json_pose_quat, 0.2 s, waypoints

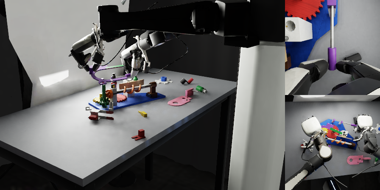R 565 -84 90, 3 17 -99, 98 -20 0, 12, tips -13 -91 78, -13 -52 82, -23 -74 14, -41 -74 7, -58 -73 -5. L 525 192 169, 19 -33 -92, 79 61 -6, 10, tips 14 -89 75, 14 -53 75, 18 -72 14, 35 -73 4, 53 -71 -3. Camera -527 1046 492, 64 -71 -31, -74 -67 0
{"right": {"position": [0.565, -0.084, 0.090], "rotation": [0.054, -0.773, -0.629, -0.066], "gripper": 0.012, "thumb": [-0.013, -0.091, 0.078], "index": [-0.013, -0.052, 0.082], "middle": [-0.023, -0.074, 0.014], "ring": [-0.041, -0.074, 0.007], "little": [-0.058, -0.073, -0.005]}, "left": {"position": [0.525, 0.192, 0.169], "rotation": [0.160, 0.426, 0.883, -0.110], "gripper": 0.010, "thumb": [0.014, -0.089, 0.075], "index": [0.014, -0.053, 0.075], "middle": [0.018, -0.072, 0.014], "ring": [0.035, -0.073, 0.004], "little": [0.053, -0.071, -0.003]}}

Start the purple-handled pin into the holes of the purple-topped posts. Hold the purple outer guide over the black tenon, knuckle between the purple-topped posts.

{"right": {"rotation": [0.055, -0.772, -0.629, -0.066], "gripper": 0.000}, "left": {"position": [0.549, 0.139, 0.177], "rotation": [0.114, 0.401, 0.901, -0.117], "gripper": 0.000, "thumb": [0.014, -0.089, 0.076]}}
